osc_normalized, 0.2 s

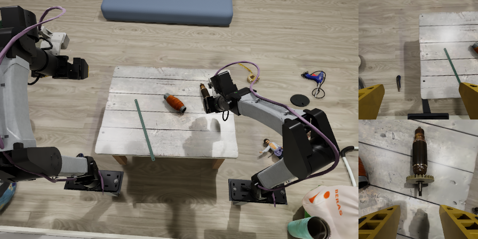R 327 -141 383, 47 15 -87, 31 -95 0, 49. L 271 354 613, 46 -1 -89, 2 -100 2, 94. Camera -138 -19 1137, 45 2 -89, 6 -100 1

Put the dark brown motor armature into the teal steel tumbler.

[0.009, 0.004, -0.037, 0.000, 0.000, 0.000, 0.08, 0.000, 0.000, 0.000, 0.000, 0.000, 0.000, -1.00]
